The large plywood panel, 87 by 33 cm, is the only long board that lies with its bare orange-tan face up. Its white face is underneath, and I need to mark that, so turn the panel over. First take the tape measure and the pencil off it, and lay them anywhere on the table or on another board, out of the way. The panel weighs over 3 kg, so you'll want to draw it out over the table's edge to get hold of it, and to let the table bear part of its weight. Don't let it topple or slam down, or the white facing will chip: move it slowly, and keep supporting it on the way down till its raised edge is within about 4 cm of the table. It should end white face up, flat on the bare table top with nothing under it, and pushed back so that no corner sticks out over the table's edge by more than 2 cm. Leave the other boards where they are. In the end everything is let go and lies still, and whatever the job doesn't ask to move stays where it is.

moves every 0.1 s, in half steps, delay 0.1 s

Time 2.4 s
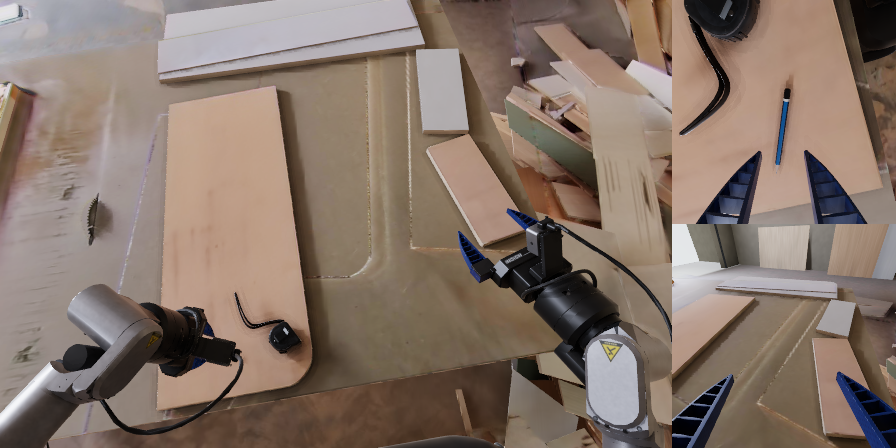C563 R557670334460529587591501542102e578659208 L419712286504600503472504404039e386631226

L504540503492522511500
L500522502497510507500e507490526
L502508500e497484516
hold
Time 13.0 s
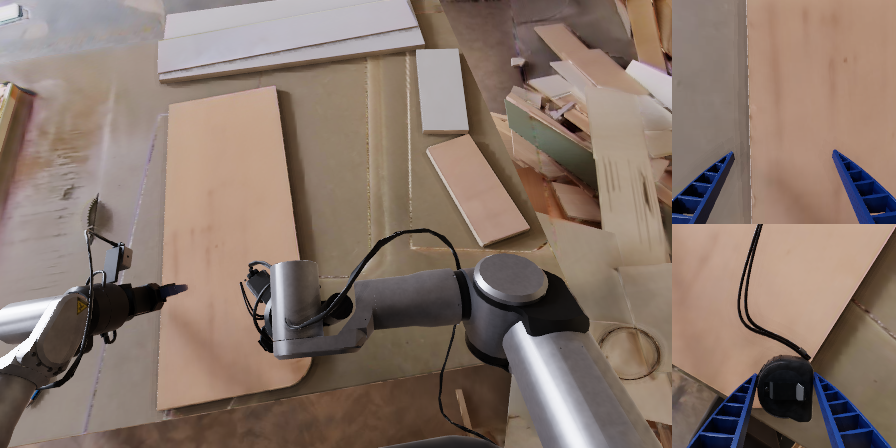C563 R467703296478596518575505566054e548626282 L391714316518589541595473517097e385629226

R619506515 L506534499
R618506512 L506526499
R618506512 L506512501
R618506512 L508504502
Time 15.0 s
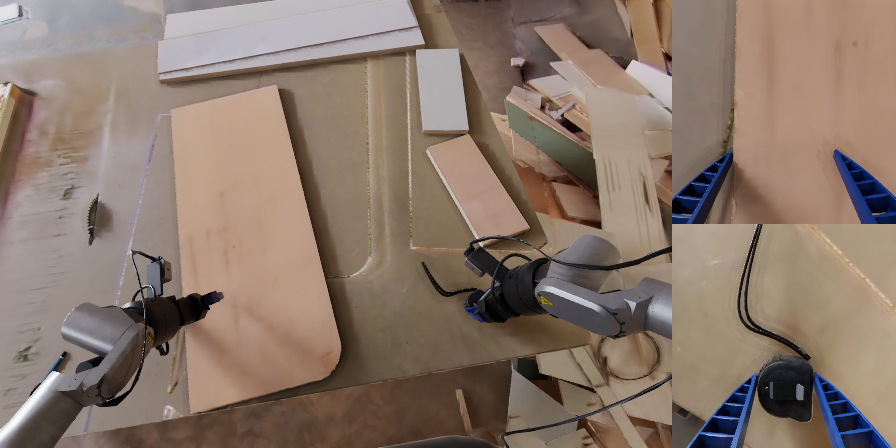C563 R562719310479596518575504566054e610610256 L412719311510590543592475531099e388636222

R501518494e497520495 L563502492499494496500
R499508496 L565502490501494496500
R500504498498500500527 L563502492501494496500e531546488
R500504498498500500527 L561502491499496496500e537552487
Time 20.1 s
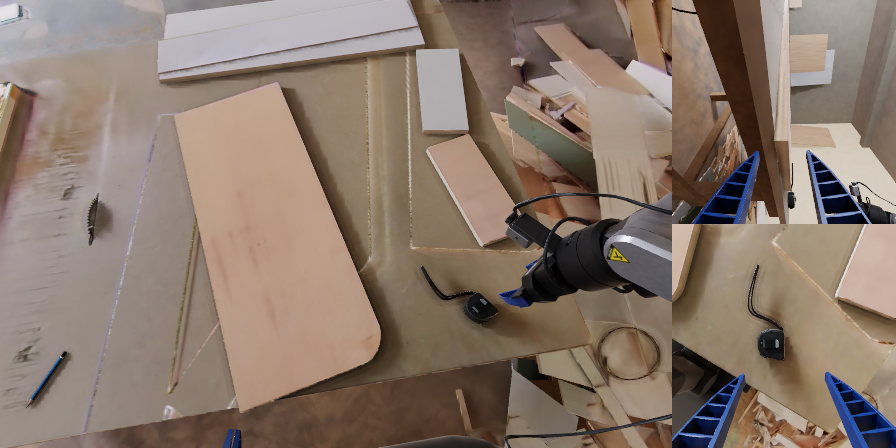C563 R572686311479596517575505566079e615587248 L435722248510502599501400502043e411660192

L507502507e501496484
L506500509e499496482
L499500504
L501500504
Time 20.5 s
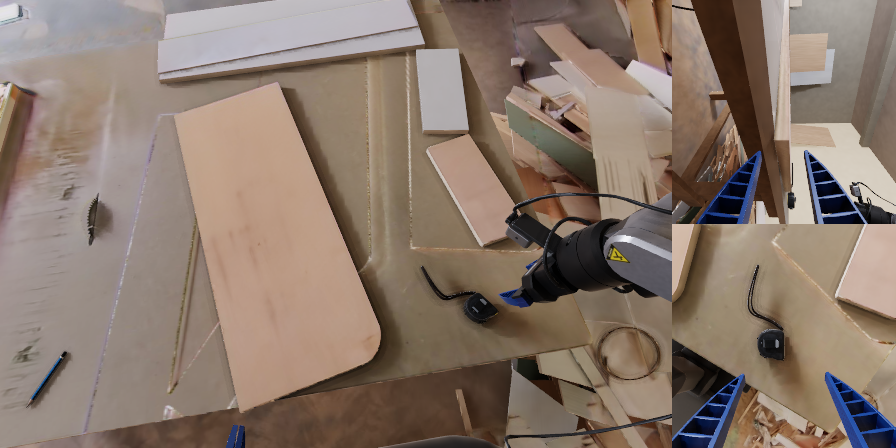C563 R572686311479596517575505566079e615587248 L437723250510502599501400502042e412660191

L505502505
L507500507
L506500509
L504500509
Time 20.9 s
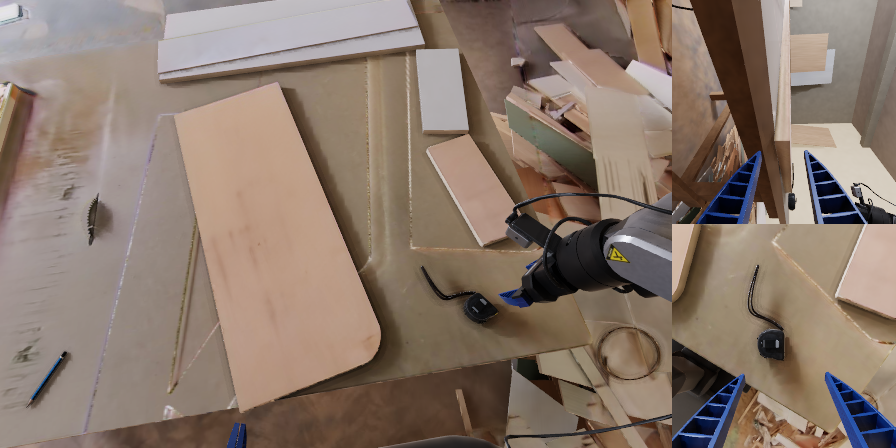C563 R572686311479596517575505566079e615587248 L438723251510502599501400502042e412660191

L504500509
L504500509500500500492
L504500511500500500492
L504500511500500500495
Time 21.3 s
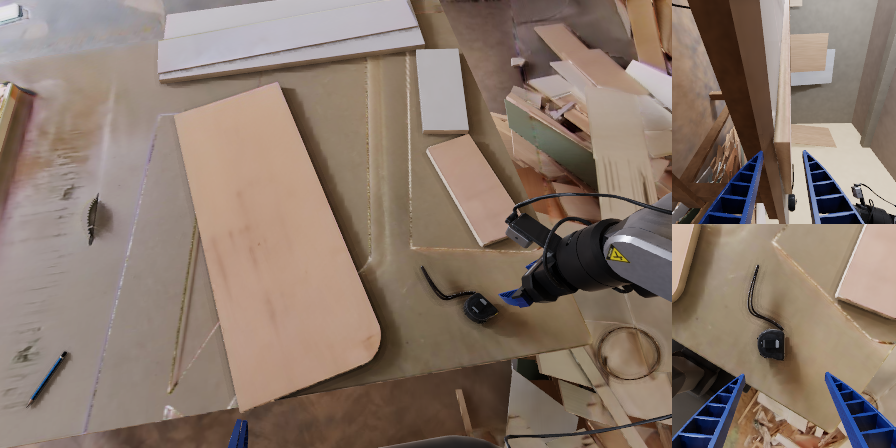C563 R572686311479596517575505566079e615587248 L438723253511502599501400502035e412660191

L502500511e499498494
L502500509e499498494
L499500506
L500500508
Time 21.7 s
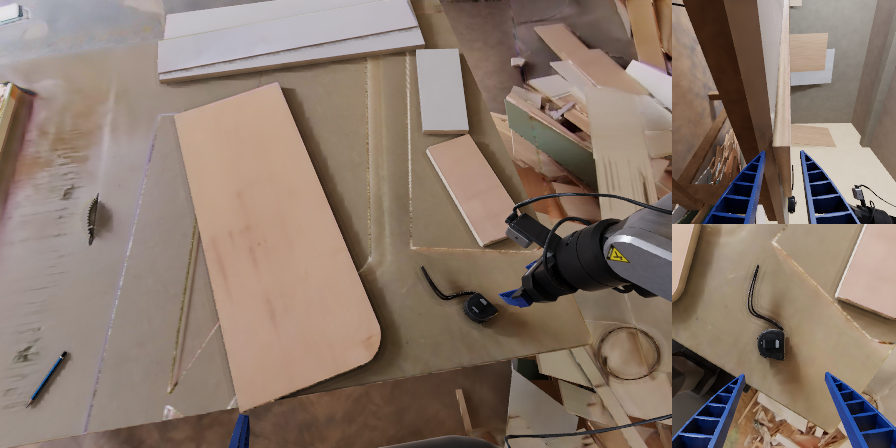C563 R572686311479596517575505566079e615587248 L439723255511502599500400502034e412660191

L500500510
L498500508
L498500508
L500500508
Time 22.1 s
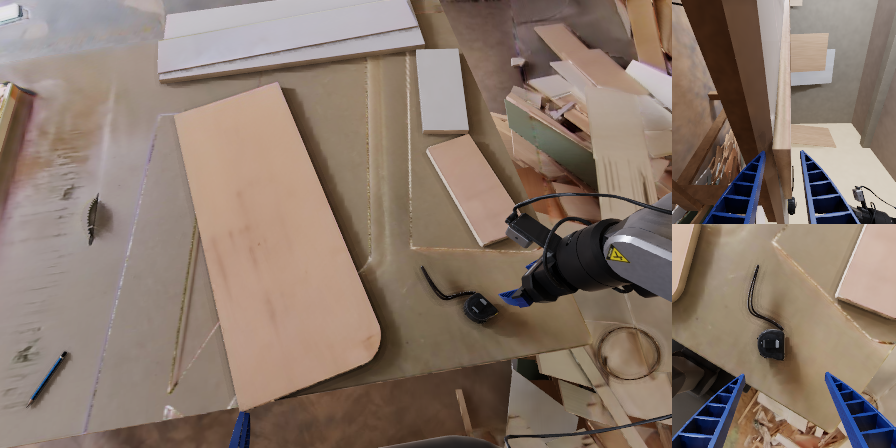C563 R572686311479596517575505566079e615587248 L439723256511502599500400502034e412660192

L501498506
L498500508
L498500510
L498500508
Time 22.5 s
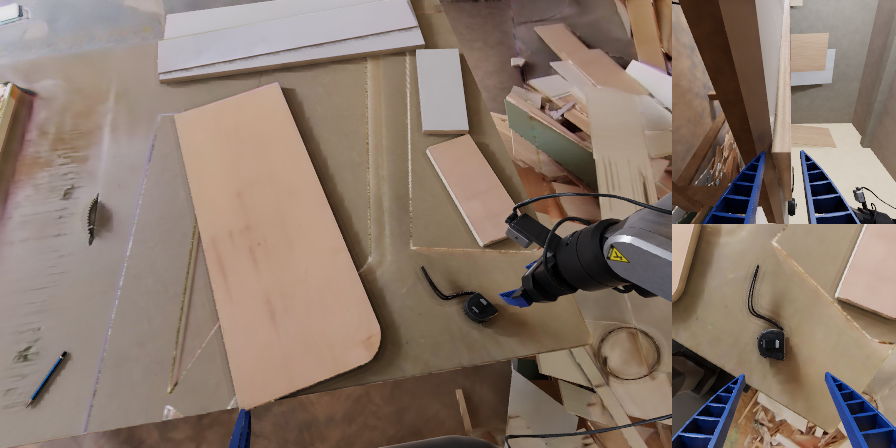C563 R572686311479596517575505566079e615587248 L439723258511502599500400502034e411660193

L499500506
L500500508
L500498508
L499498504
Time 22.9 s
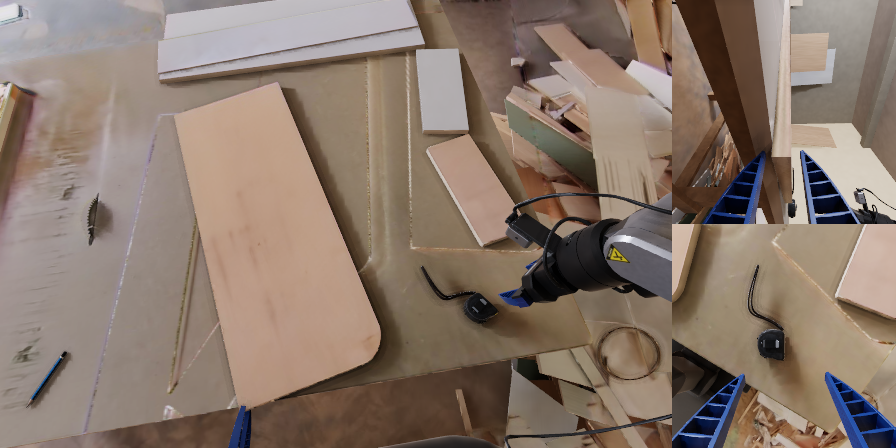C563 R572686311479596517575505566079e615587248 L440723259511502599500400502034e411660193

L498500500
L498500500500500500466
L498500500500500500466
L498500500500500500480
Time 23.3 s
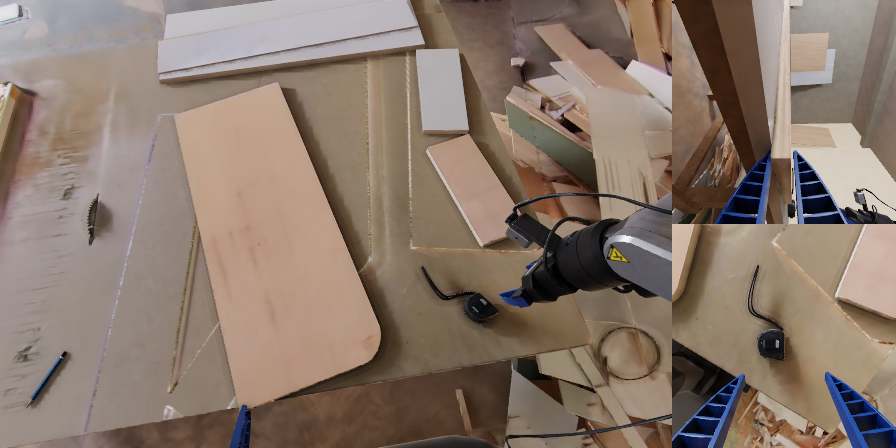C563 R572686311479596517575505566079e615587248 L439723259511502599500400502018e411660193

L498500500500500500483
L498500500500500500483
L498500500500500500482
hold
L500500500
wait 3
L501500494
L500500488
L503500472
L506500458
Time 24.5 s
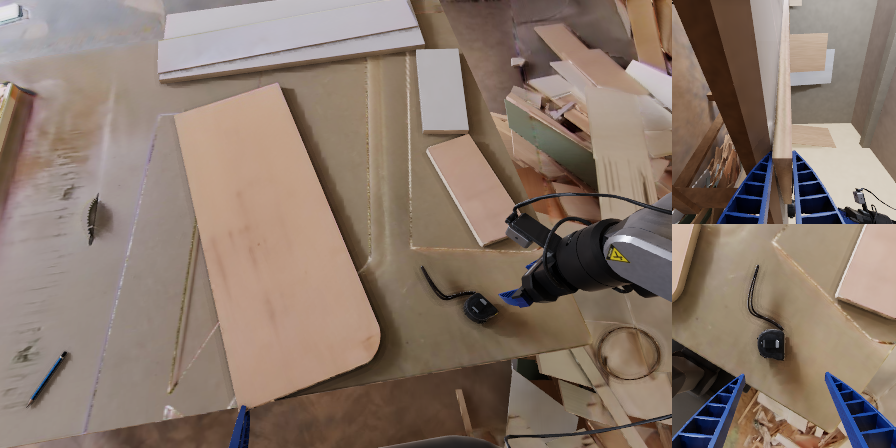C563 R572686311479596517575505566079e615587248 L439723257510502599501400502018e412660192

L512500447500500498490
L513500443
L515500442
L515500442500500498490
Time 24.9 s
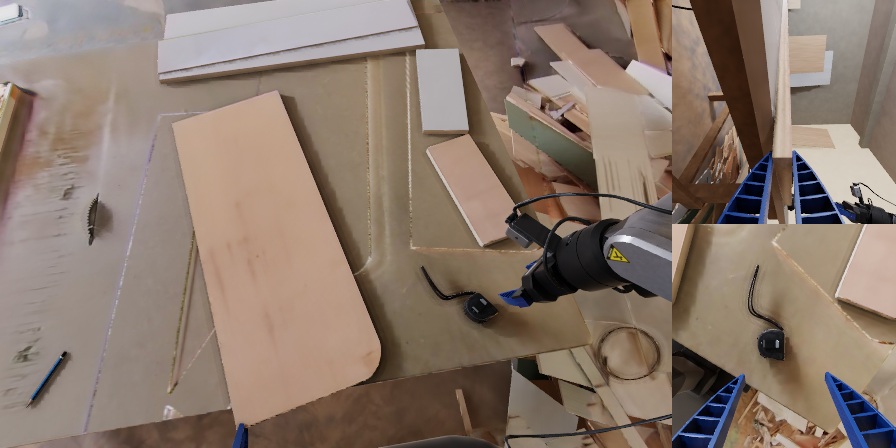C563 R572686311479596517575505566079e615587248 L439723247509501600501400501018e415661188

L514500446
L513500452502500498490
L511500463
L515498476
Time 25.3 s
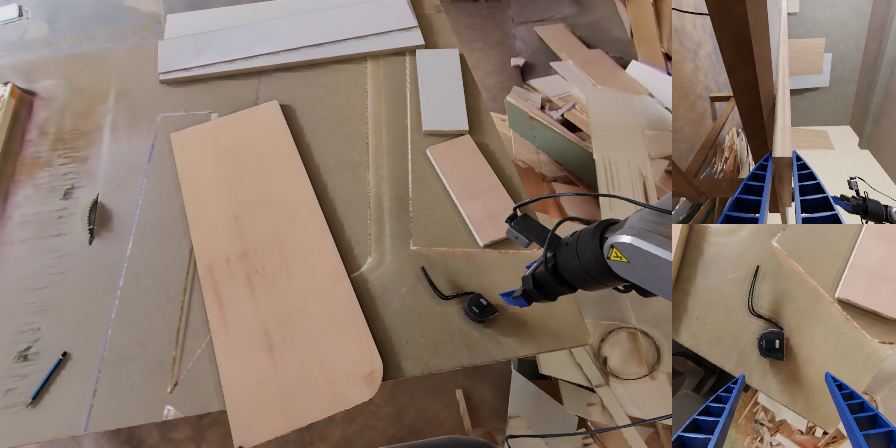C563 R572686311479596517575505566079e615587248 L440723239508501600501400501018e418662186

L512500488500504498519e504502499
L509500494500502498519
L507500497500502498515
L506500499
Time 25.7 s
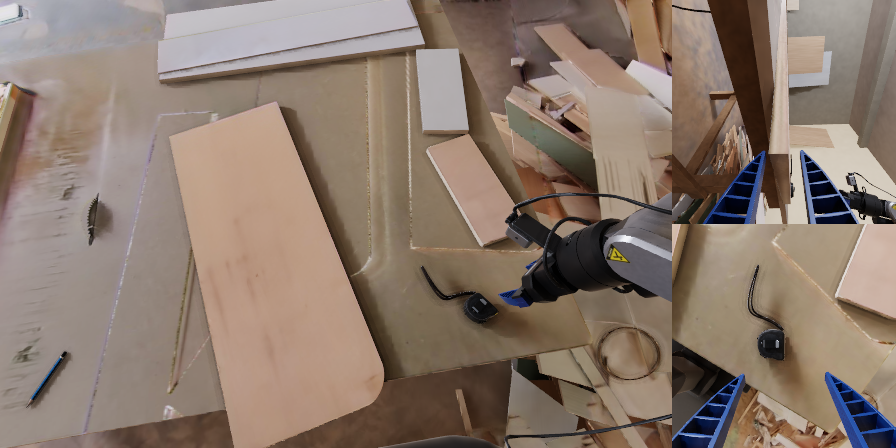C563 R572686311479596517575505566079e615587248 L441722238509501600501400501035e419663187

L506500501
L506500501
Le502498492
L501500518e494498499
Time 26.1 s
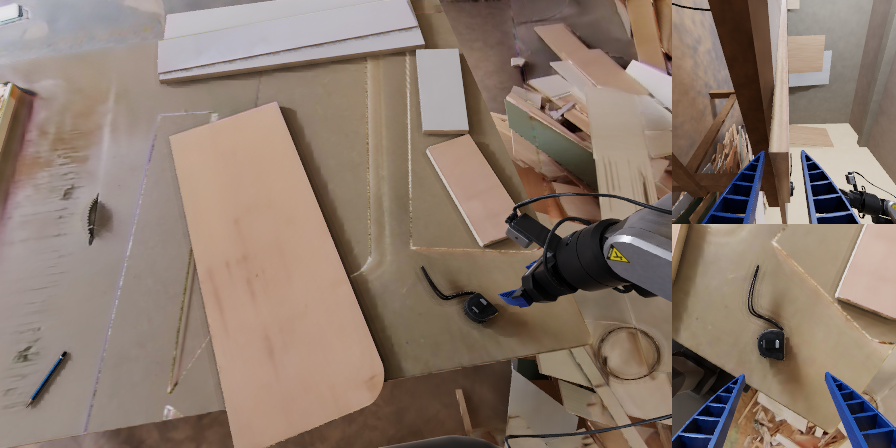C563 R572686311479596517575505566079e615587248 L442722238510501600500400501035e418662188

L496502534e489496502
L484502550
L487500559
L488498561
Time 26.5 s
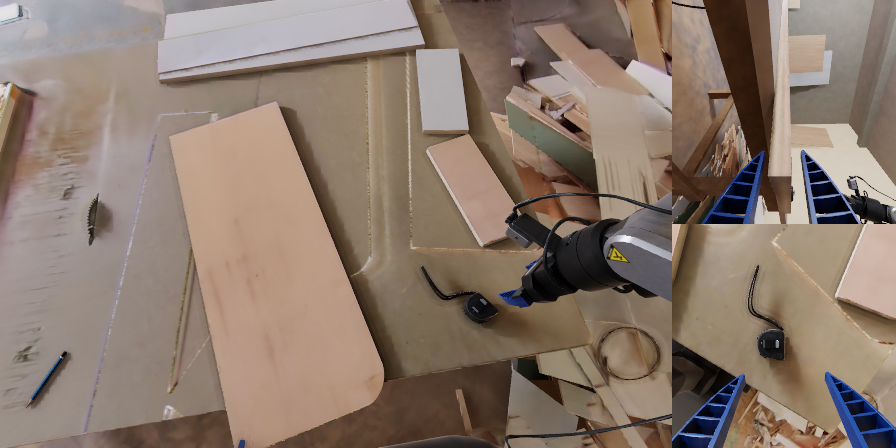C563 R572686311479596517575505566079e615587248 L440723248510501600500400501035e416662190

L490500553e486496510
L493500537e492496500
L490500522
L497502507500498500465
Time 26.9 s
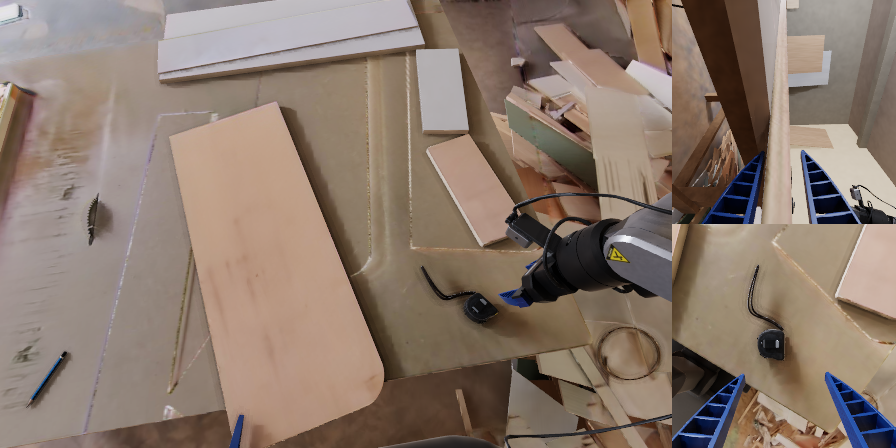C563 R572686311479596517575505566079e615587248 L439723255509500600500400500035e414661192

L499500504500500500465
L500500500500500500478
L500500500500500500482
L500500500500500500482
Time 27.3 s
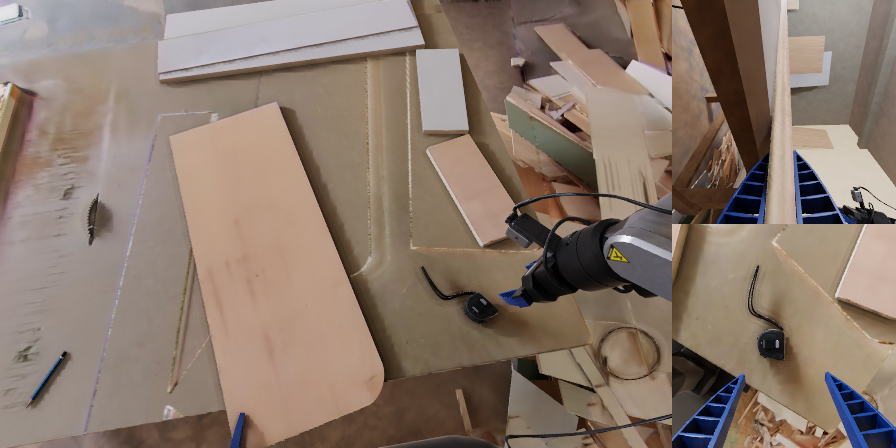C563 R572686311479596517575505566079e615587248 L439723255509500600500400500019e413661192

L500500500500500500482
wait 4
L495484503499500506490
L493470507496502511490
L475450522495504513490
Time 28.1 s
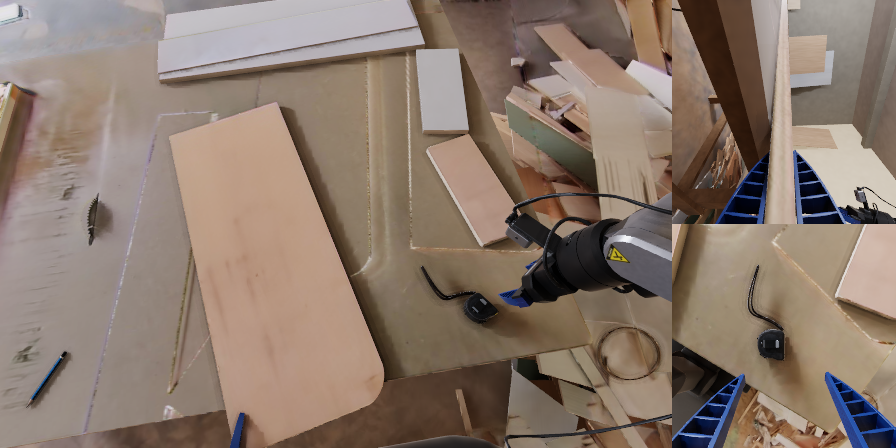C563 R572686311479596517575505566079e615587248 L438721256509503600505400503019e408658193

L462444538495506513490
L446430551497508518490
L439420553496510522490
L433414554497510526490
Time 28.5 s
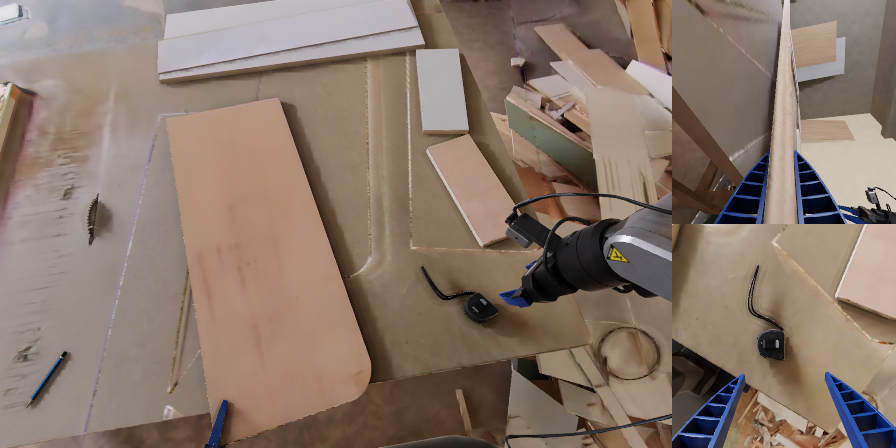C563 R572686311479596517575505566079e615587248 L427708264515512598521403509020e389640196

L433414554497512526490e429388511
L431416554497512526490e442384507
L431414552499512526490
L429414550499514528490
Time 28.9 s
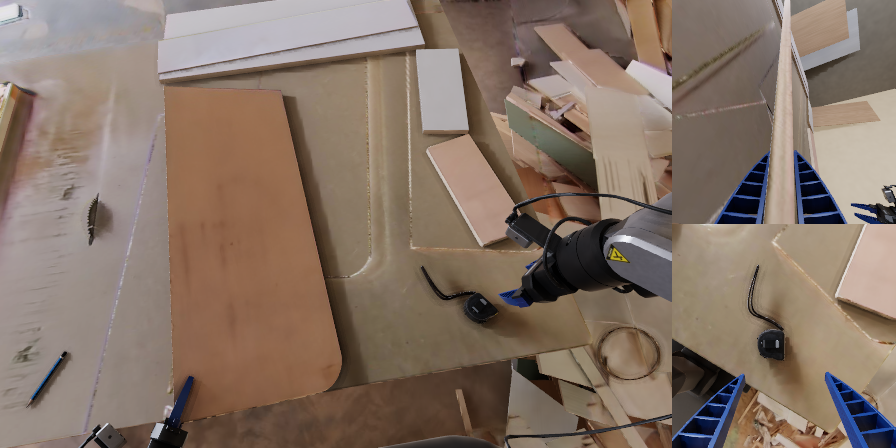C563 R572686311479596517575505566079e615587248 L415695271520520596537408511021e379621199

L427412549501516529490
L428412547502516531490
L430414546502516531490
L431416544504518531490
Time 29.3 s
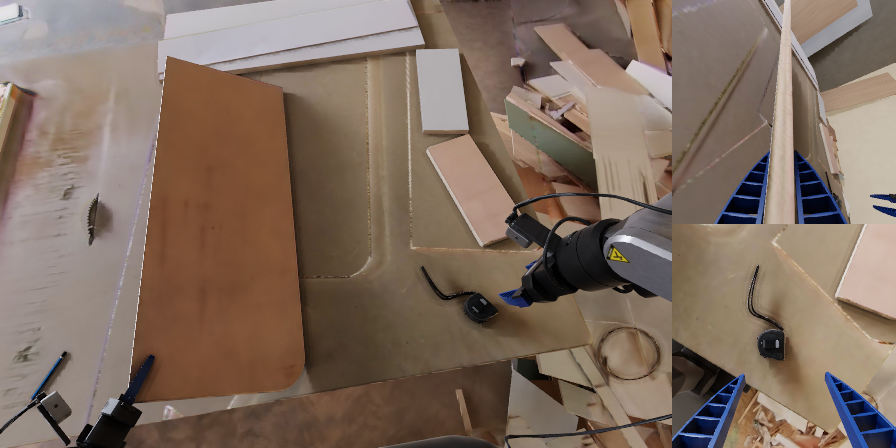C563 R572686311479596517575505566079e615587248 L401681279526528592556418509020e375599200

L429416541504520533490
L427420539506520534490
L428422537505518536490
L431426532505518536490
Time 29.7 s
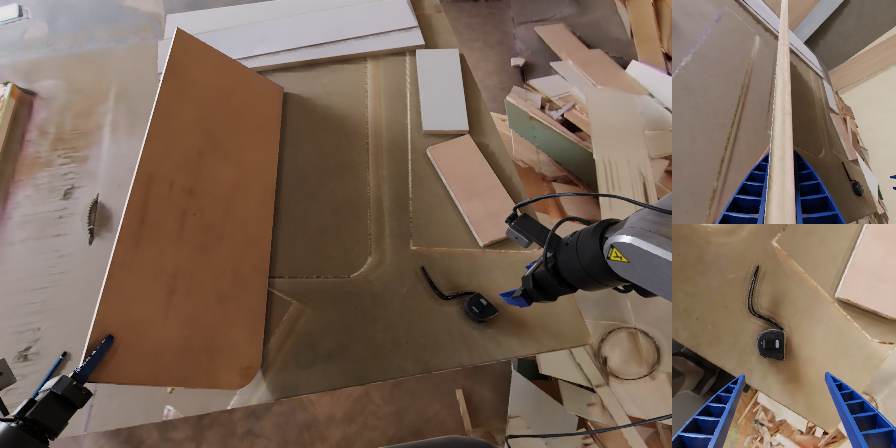C563 R572686311479596517575505566079e615587248 L386667285533536588576435498019e376584199

L433426530507518536490
L438430527508518534490
L444432526508518532490
L449438523508518530490
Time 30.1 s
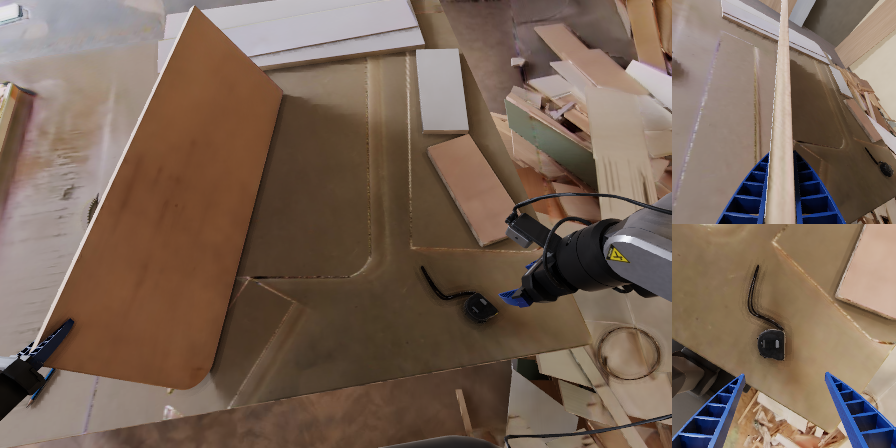C563 R572686311479596517575505566079e615587248 L376657289534540585587453488019e378578200

L453444520507520530490
L460456517507520530490e508480530
L466462516508518532490
L475470516512518533490
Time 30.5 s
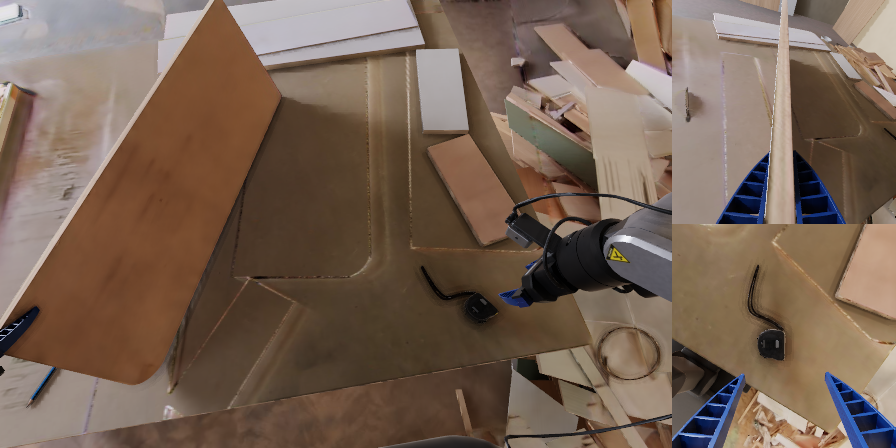C563 R572686311479596517575505566079e615587248 L366650291536545582593476473019e379574204

L480468519514518533490
L490478519512514523490
L499486518511508514490
L503492517512508512490
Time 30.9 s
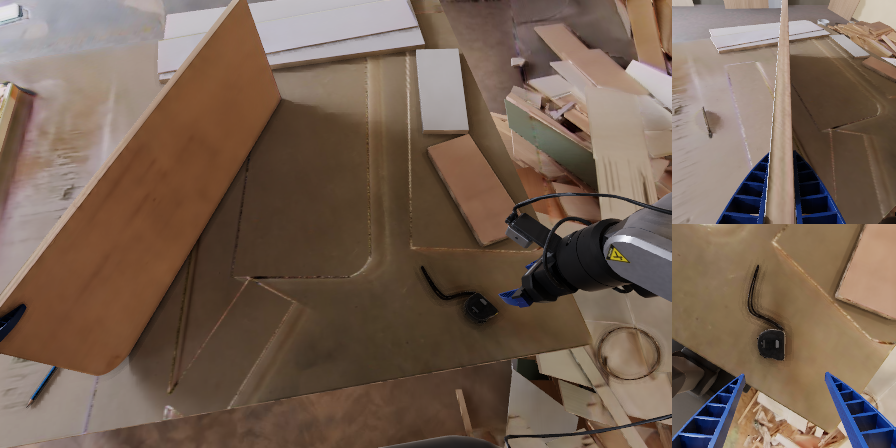C563 R572686311479596517575505566079e615587248 L364650292535546582593492465019e379575204

L505490517512508510490
L503492515510506510490e499502504
L502492511505502505490e501496506
L503494507
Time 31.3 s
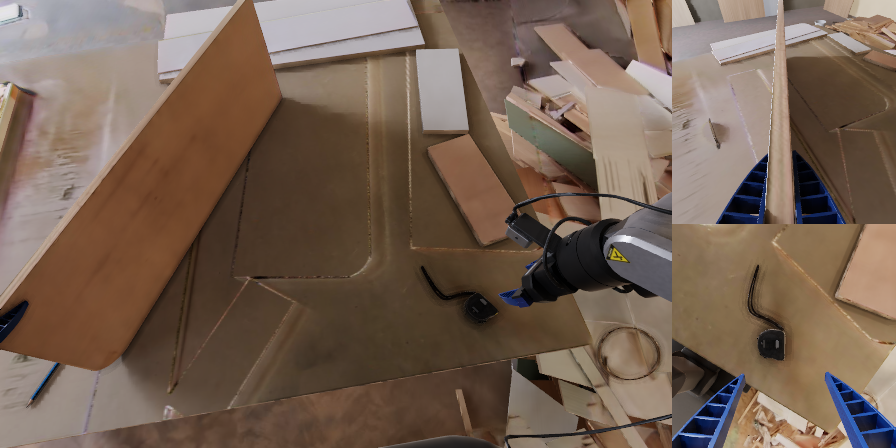C563 R572686311479596517575505566079e615587248 L364649294535544583592500461019e378577204

L503494505
L503494505
L503494505
L503494505
L503494505
L503494505
L505498505502500500514
L506504503504496503506
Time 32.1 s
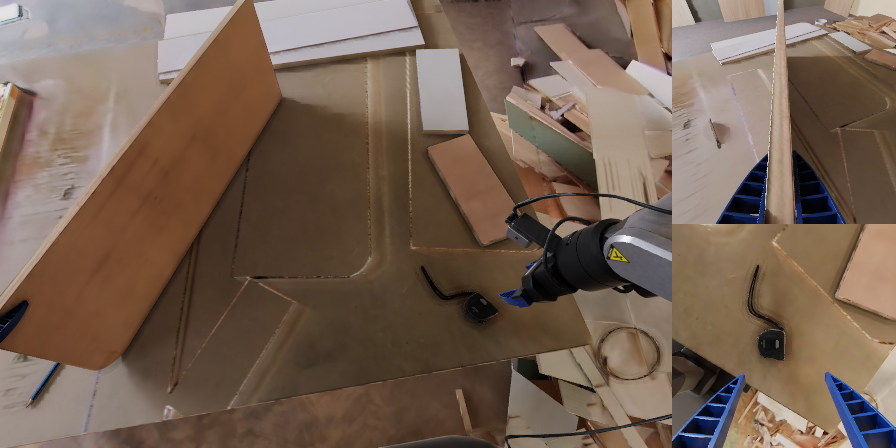C563 R572686311479596517575505566079e615587248 L364649294534543584592501462023e379574205

L526504493505496507500
L541506477504498513500
L556506472503498517475
L563508467503498517475
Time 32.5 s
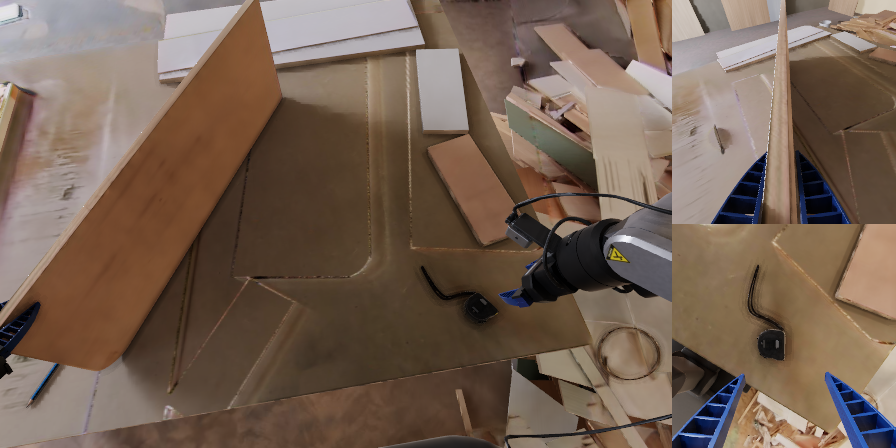C563 R572686311479596517575505566079e615587248 L372649292529542586592511463020e382568206

L563512467505498517481
L557512470506496520482
L557514468506496522482
L557516468506498522490
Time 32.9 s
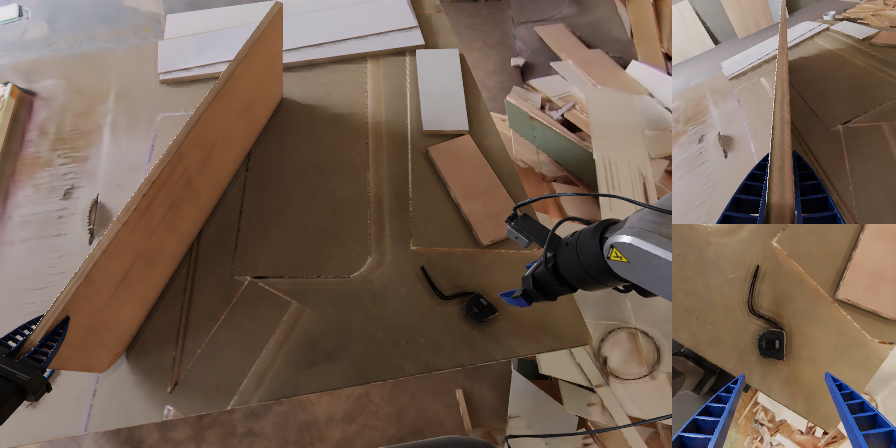C563 R572686311479596517575505566079e615587248 L387651285522541589589530465019e385562205

L557518470506498522490
L558520472508498522490
L554522476510498520490
L549524477510500520490
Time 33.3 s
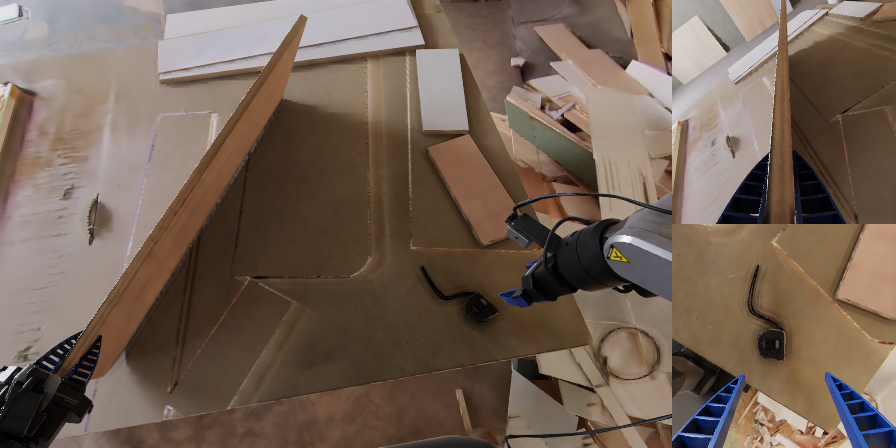C563 R572686311479596517575505566079e615587248 L397656280515540590583545467019e384564203

L541526477510502520490
L537528477511502518490
L531530475511502518490
L532534473513502519490
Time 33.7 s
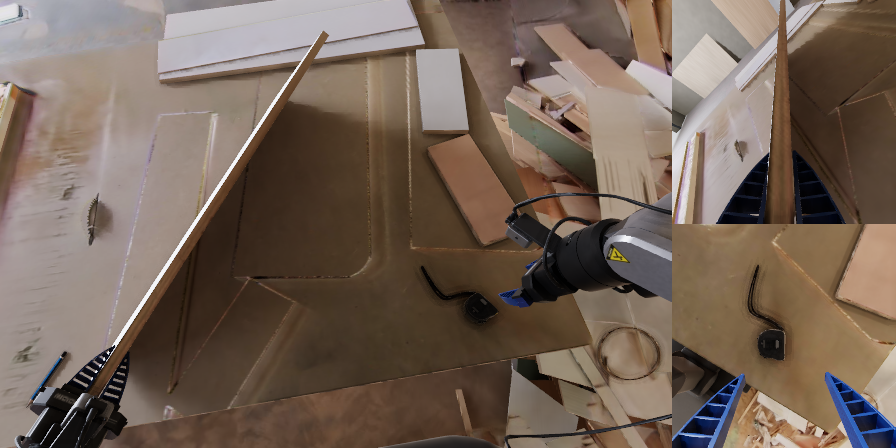C563 R572686311479596517575505566079e615587248 L404663275511536593574560468019e379576200

L530538471512502521490
L528540469512502523490
L524540468512500521490
L524540470513500519490
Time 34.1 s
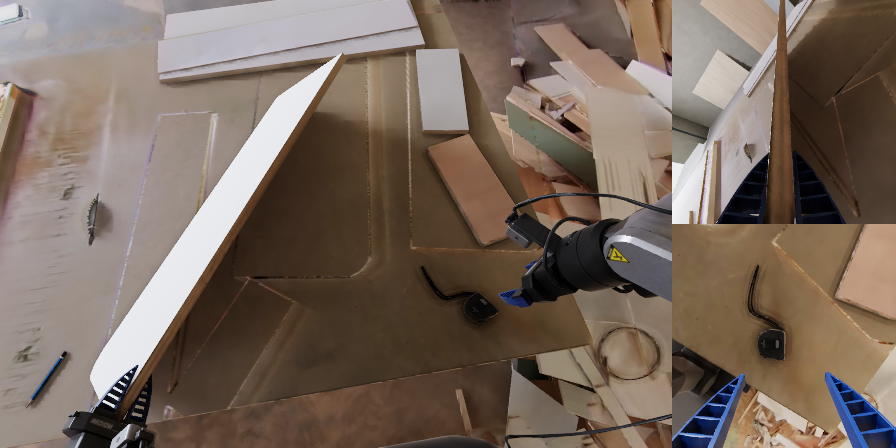C563 R572686311479596517575505566079e615587248 L410673268506530595560575472019e376595193

L524544468512502521490
L525546466512502523490
L525550466512502523490
L527552466512500521490
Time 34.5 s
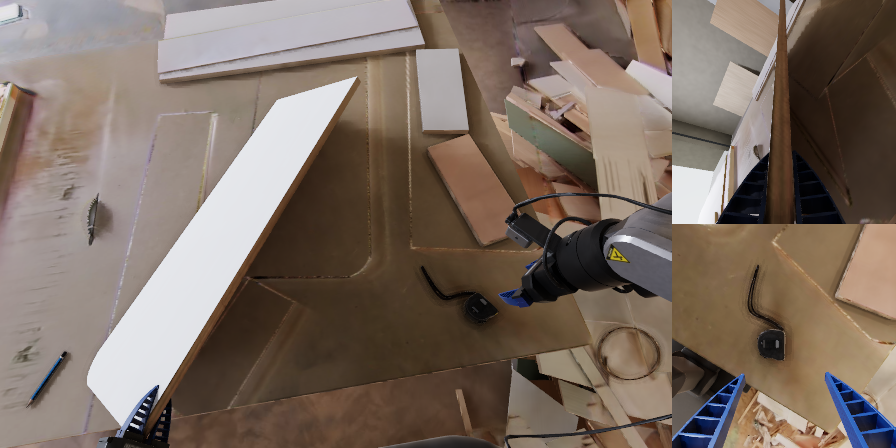C563 R572686311479596517575505566079e615587248 L414683262504524597548584477019e378611187

L524554468512500521490
L522554470512500521490
L520556471512500523490
L517556473512502523490
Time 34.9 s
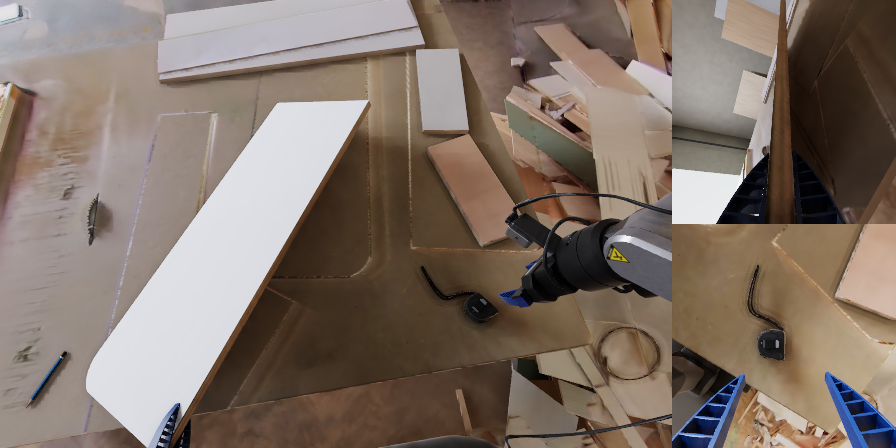C563 R572686311479596517575505566079e615587248 L419695256501517599534593484019e385628181

L515558476512502521490
L514558480512502521490e557568476
L513556486510500520490e556562482
L509552487510500520490
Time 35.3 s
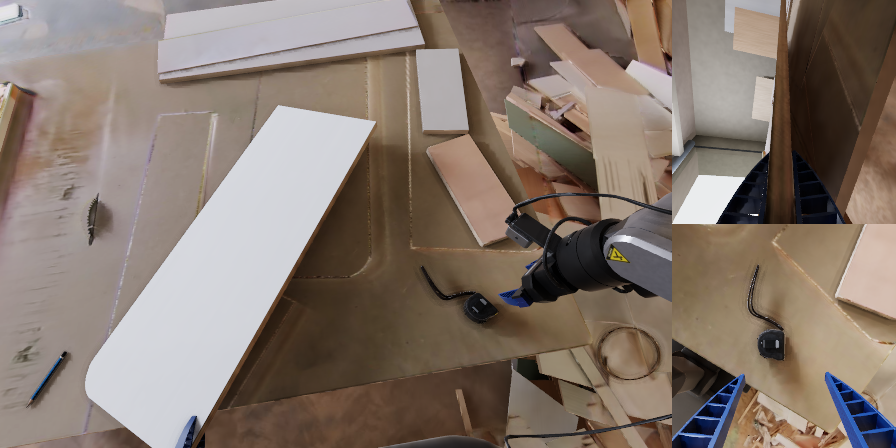C563 R572686311479596517575505566079e615587248 L421707253500510600519598491019e395641178

L505542493509500516490
L503534496508500512490
L502528498506500509490
L500524500506500509490
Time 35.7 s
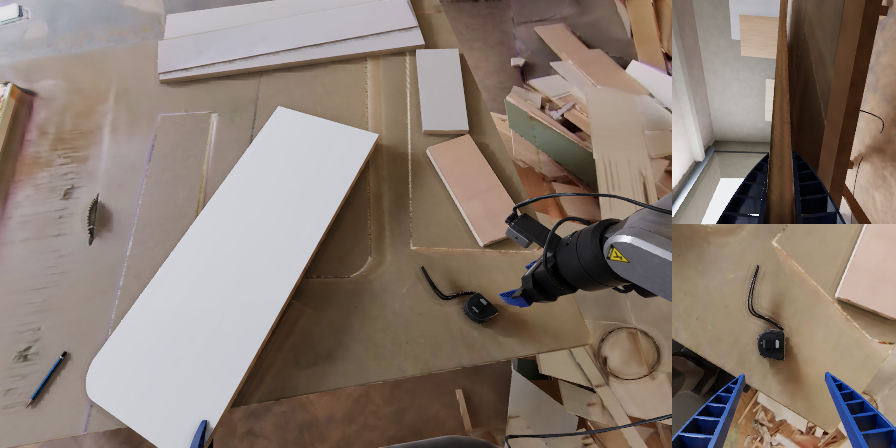C563 R572686311479596517575505566079e615587248 L422716252499504600508600496019e404651179

L500520500505500507490
L500516500505500507490
L502512500505500507490
L502510500505500505490
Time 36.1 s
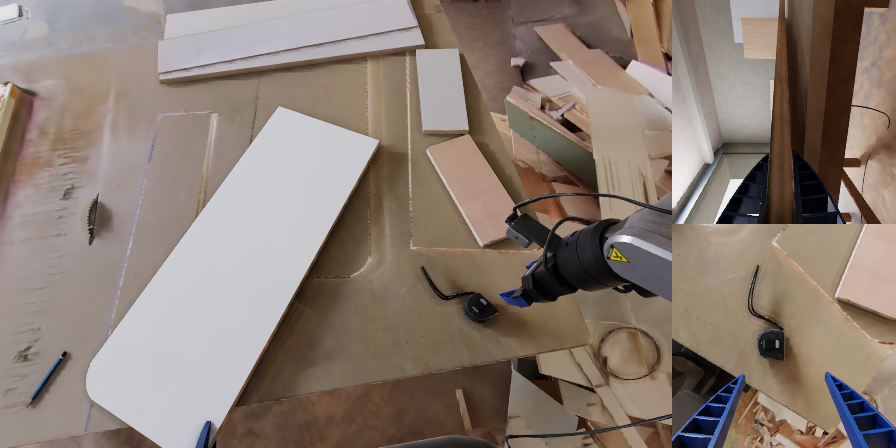C563 R572686311479596517575505566079e615587248 L422721252499503600503600497019e409656180

L502508500504502503490
L500508500504502503490
L502502500
L504498501
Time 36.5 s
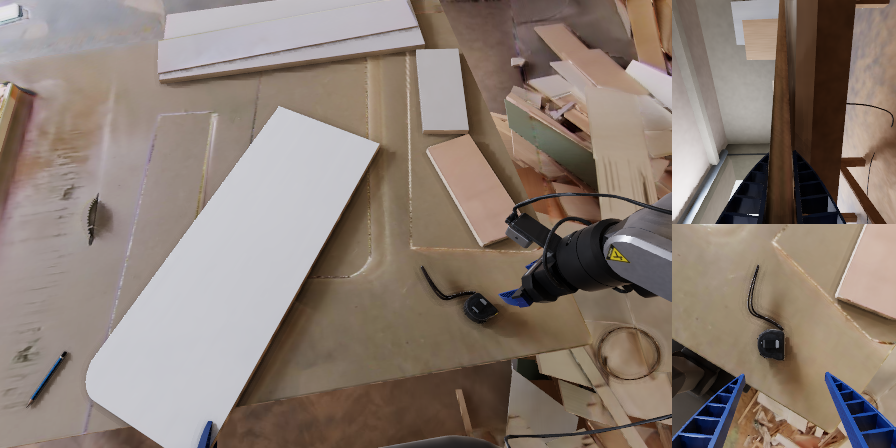C563 R572686311479596517575505566079e615587248 L421723252500502600502600498019e412658182

L504496501
L504494501
L504494501
L504496501
L502496500
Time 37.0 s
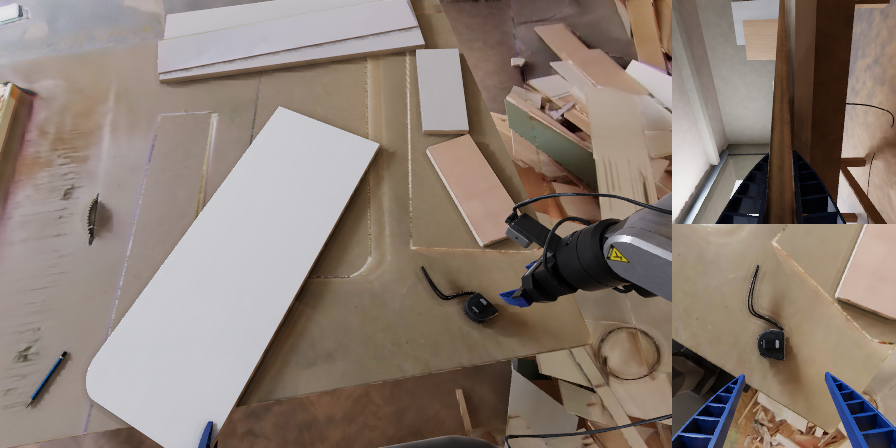C563 R572686311479596517575505566079e615587248 L421723252500502600502600498019e412658182

L502496500
L502496500502500500514
L502496500502500500511
L502496500502500500509
L500506500
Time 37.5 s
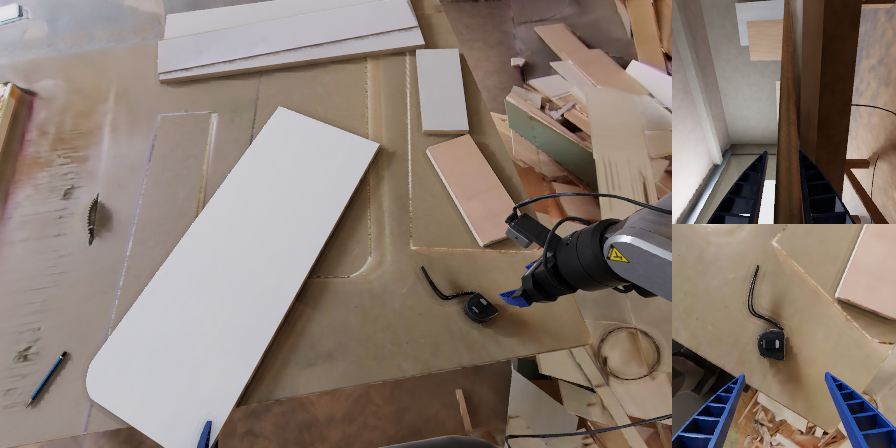C563 R572686311479596517575505566079e615587248 L422721252500500600502600500030e412658182

L500506500
L498504500
L492504486500500502512
L486502475500500502512
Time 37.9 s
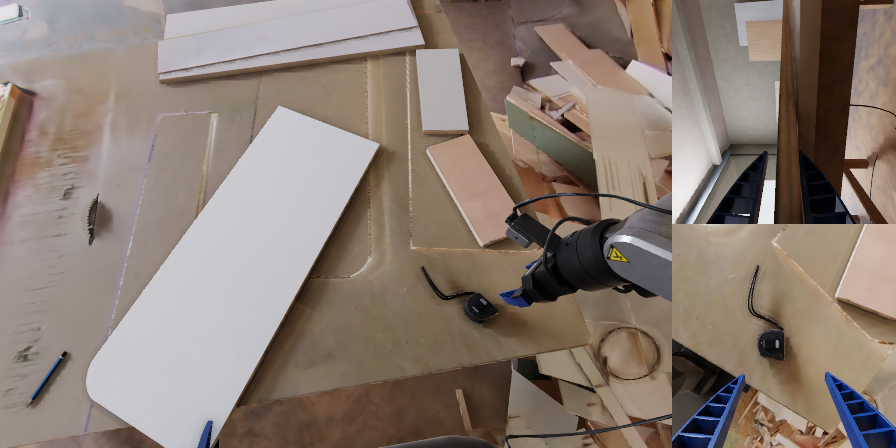C563 R572686311479596517575505566079e615587248 L421722251500500600501600500037e414658181

L477504451500500502511
L468506431500500502505
L463508426484500501500
L464508430469500500500
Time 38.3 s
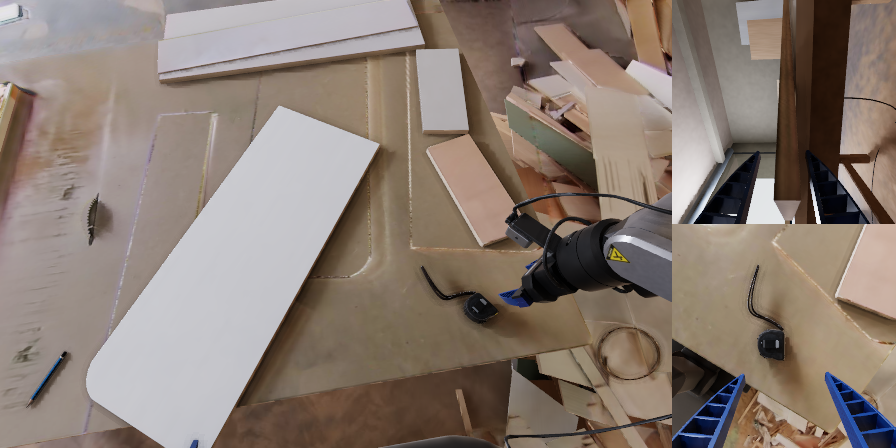C563 R572686311479596517575505566079e615587248 L414723239500506600500600494045e410653176

L466498443464500499500e418410441
L478492457462500499500e424404451
L486480477465500500491
L494478489465500500491
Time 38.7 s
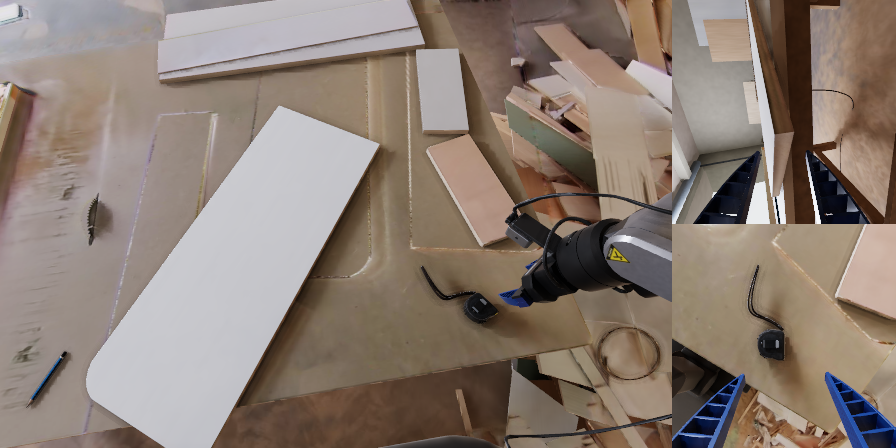C563 R572686311479596517575505566079e615587248 L410721232500532595499595468039e397638170

L503482505476500497490
L506486511486498497495
L508494512
L506496509
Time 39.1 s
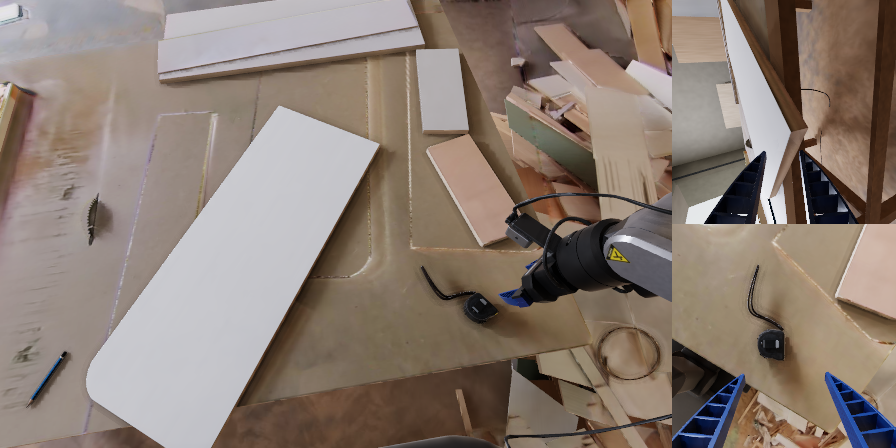C563 R572686311479596517575505566079e615587248 L412719234500540592500592460033e391630170

L506500509
L504500509
L504500511
L504500511
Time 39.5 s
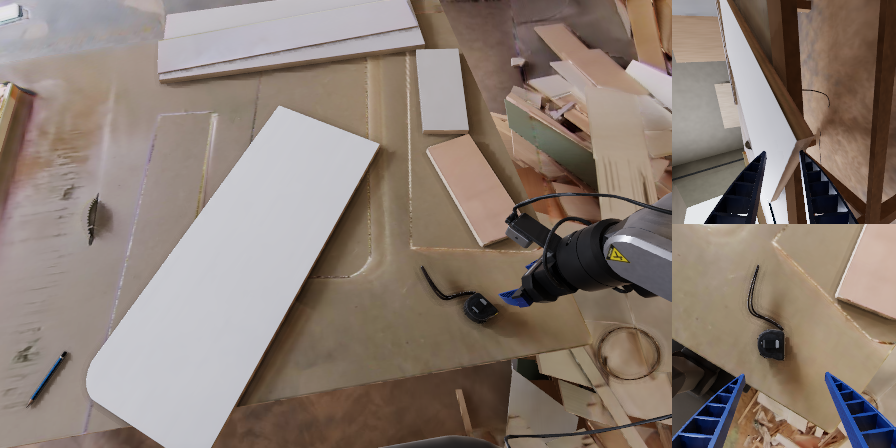C563 R572686311479596517575505566079e615587248 L412719236499541591500591459033e390629170

L505500515
L506500520
L510496531
L513494537
